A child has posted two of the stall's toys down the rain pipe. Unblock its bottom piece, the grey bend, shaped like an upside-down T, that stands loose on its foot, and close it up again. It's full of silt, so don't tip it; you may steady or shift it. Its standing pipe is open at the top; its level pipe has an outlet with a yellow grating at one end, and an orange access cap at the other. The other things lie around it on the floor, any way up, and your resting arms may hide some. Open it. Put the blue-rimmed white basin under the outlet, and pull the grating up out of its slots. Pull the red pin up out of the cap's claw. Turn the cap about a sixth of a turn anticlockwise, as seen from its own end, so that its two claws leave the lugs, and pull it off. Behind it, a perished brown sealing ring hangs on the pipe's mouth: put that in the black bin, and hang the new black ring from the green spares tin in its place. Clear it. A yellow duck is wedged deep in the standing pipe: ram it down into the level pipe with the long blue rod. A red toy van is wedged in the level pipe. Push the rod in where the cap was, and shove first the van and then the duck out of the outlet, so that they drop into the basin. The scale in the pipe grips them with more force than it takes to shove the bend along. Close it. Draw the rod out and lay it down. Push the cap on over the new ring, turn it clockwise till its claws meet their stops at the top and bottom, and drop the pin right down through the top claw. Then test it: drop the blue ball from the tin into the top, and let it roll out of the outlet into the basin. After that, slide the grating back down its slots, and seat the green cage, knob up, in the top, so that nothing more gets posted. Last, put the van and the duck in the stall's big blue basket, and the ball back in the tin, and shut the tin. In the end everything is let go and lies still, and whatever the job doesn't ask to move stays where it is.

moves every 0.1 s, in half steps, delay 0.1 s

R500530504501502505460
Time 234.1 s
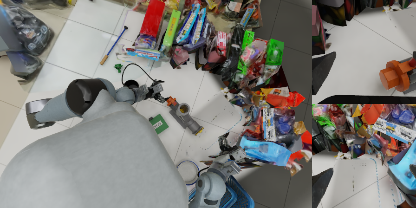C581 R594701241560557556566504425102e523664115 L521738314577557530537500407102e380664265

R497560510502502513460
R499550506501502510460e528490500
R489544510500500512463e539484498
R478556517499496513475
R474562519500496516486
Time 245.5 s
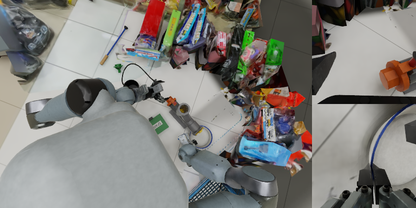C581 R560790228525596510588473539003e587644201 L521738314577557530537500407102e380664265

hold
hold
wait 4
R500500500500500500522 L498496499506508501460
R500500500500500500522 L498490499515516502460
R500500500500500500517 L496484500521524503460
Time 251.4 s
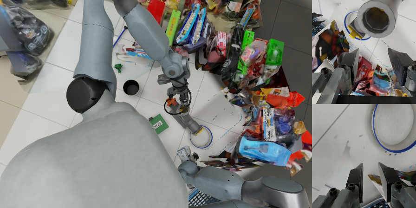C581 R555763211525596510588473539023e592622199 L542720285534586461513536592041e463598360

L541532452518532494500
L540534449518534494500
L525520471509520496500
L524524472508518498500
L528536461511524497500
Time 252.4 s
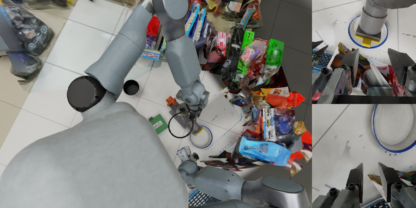C581 R555763211525596510588473539023e592622199 L556736265523592468556514581041e504602344

L527540467511520497500
L522538467511518497500
L519526476508512498500e523536481
L516520482505510499500e511540493
L516518482504506498500
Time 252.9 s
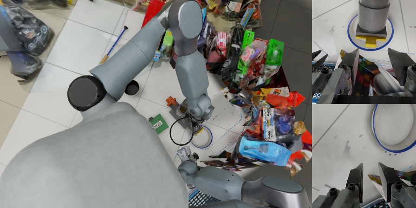C581 R555763211525596510588473539023e592622199 L562744258521594473569505573041e515608335

L512516484503506499500
L508514486503506499500
L510512492503504499500
L507512492503504499500e505520496
L507512492503504499500e504520498
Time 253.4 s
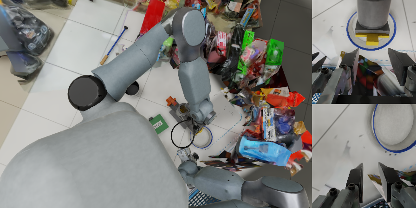C581 R555763211525596510588473539023e592622199 L564747255521594474572503569041e518612332

L506510490503504499500
L506506494
L504502498
hold
hold
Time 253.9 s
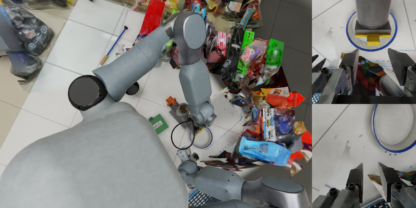C581 R555763211525596510588473539023e592622199 L565749254520595475574502568041e520615331

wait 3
L506520494
L510536492
L506530494
L504528498
L505526496
L501526494
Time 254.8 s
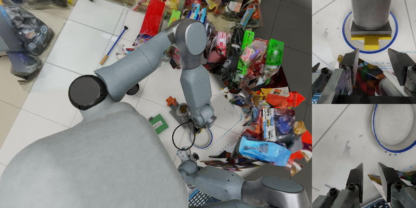C581 R555763211525596510588473539023e592622199 L567754253521595476574501568041e521619328

L502518497
L502516497
L501516498
L499516497e498518499
L499516497e498518499
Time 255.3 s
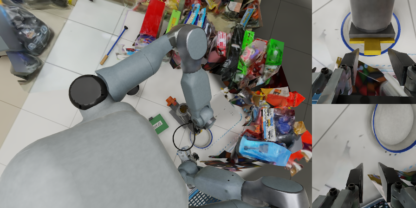C581 R555763211525596510588473539023e592622199 L568759252521595476574501567041e522623326

L501514494
L504508498
L501504498
hold
hold
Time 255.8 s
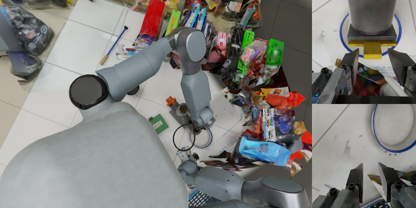C581 R555763211525596510588473539023e592622199 L569762251521595476574501568041e522625326

hold
L498500499500500500460
L498500499500500500460
L498500499500500500470
L498500499500500500477
L500500500500500500477
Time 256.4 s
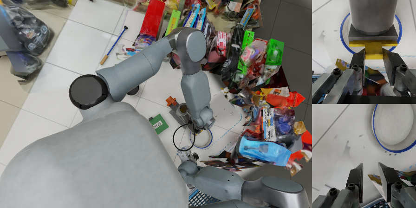C581 R555763211525596510588473539023e592622199 L569762251521595476574501568024e522625326

L500500500500500500477
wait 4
L499476497
L501454498
L502438497
L504438498
L502434501498500499490
L500430504497498498490
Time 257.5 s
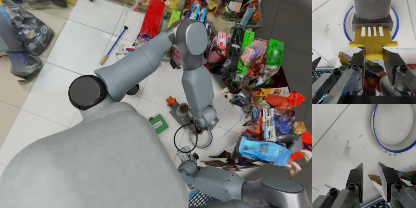C581 R555763211525596510588473539023e592622199 L569750251520595476574502568024e520617329

L486424531489490496490
L473418556480484495490
L462418575475480494490
L458420573474478493490
L453422574472478492490
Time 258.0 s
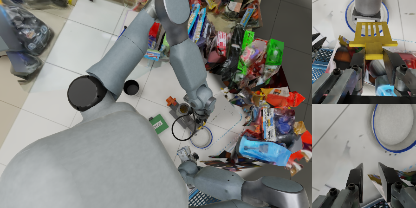C581 R555763211525596510588473539023e592622199 L564731262529589465565509576024e501607346

L453422574472478492490
L452432572473476495490e346472550
L454440568472474497490e349484533
L456454562473474498490
L460462555475474499490
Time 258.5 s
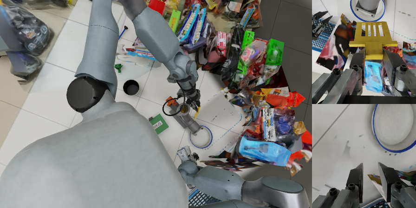C581 R555763211525596510588473539023e592622199 L553714280542576451548527584024e464601361

L471476532482484499490
L472480535482482499490
L463476543477476500490
L473486533484482500490
L474488528483482501490
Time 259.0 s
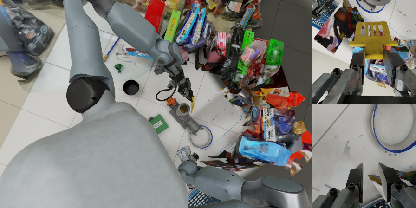C581 R555763211525596510588473539023e592622199 L545708291552567447532542585024e435606361

L464484537476476502490
L454492549473470502490
L458496547475470503490
L458500547474470505490
L459502545475470503490
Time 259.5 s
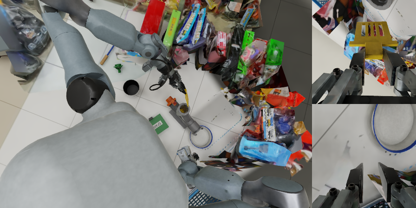C581 R555763211525596510588473539023e592622199 L536705300563556447513560579024e411614353

L459508545475470503490
L458512542474470505490
L457516544475470506490
L456516541475470506490e437528438
L458516538474468505490e445524441
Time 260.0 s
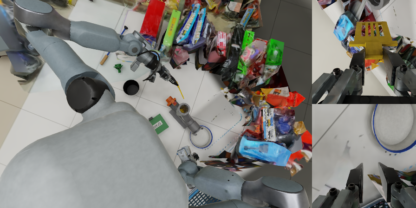C581 R555763211525596510588473539023e592622199 L526706310575548454491577564024e392621339

L461516537474468505490
L459520536474470505490
L458520535476470504490
L460524532476470504490
L462524528474470505490
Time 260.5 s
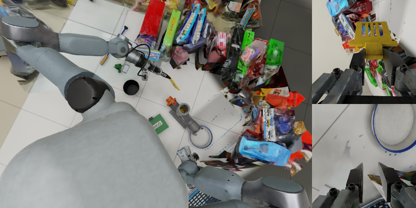C581 R555763211525596510588473539023e592622199 L517710319584541466473588539024e381625326

L462526528474468505490
L463528527476468504490
L467528524476468504490
L470528522476470504490
L473530518476470504490
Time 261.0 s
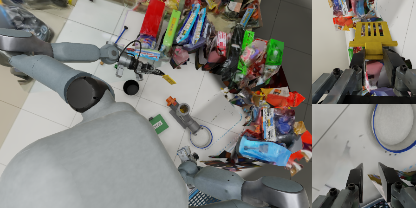C581 R555763211525596510588473539023e592622199 L509715326591538482463593509024e375627316

L476530516476470504490
L484528511476470502490
L490528508476470502490
L495530504474470501490
L503526499474470501490
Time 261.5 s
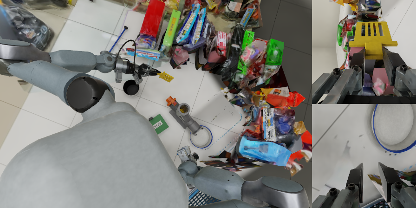C581 R555763211525596510588473539023e592622199 L505722330593538499463590478024e373630309

L515524495472472500490
L527520490472474497490
L538522490473474495490
L548522489471476494490
L561524492472478492490
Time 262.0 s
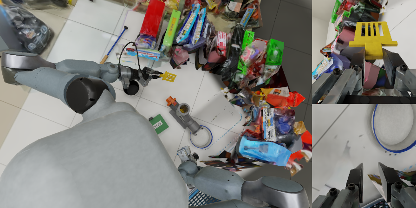C581 R555763211525596510588473539023e592622199 L511728331591539513473581448024e373640304

L568526499474478489490
L547518500482486491490
L544526505484488495490
L550540514480486495490
L554540511479486492490
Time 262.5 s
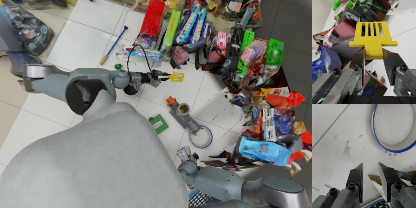C581 R555763211525596510588473539023e592622199 L524734332591536520488570430024e380657300

L548546513481488493490
L548554510478488494490
L548556510478488494490
L546558505478490494490
L544562501475492494490
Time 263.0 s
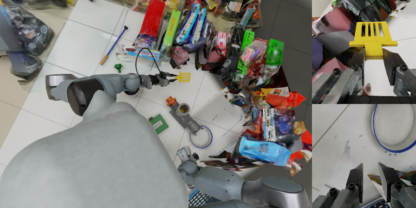C581 R555763211525596510588473539023e592622199 L536746335591535524500555417024e391673296

L540566499474492496490
L523540500486494496490
L524538498486494496490
L532554498479492497490
L538562495477492495490
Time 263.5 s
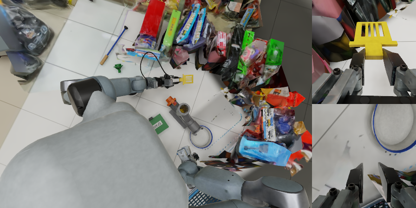C581 R555763211525596510588473539023e592622199 L543758335590536523507541409024e400683293

L536564491475492494490
L536566487473492495490
L532558486475494494490
L530556481475494494490
L530560478475494494490
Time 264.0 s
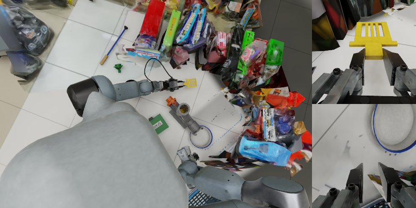C581 R555763211525596510588473539023e592622199 L552772333591537521515519403024e414692289

L528556477477494495490
L518550485485496498490e541514509
L511540490491498499490e533508515
L507536492494500499490
L506528494
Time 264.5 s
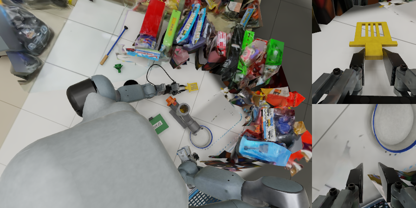C581 R555763211525596510588473539023e592622199 L557785329591537519519502402024e425697289

L506520494496498500490
L503516495
L504514498e511500513
L504514498e513500517
L502514497
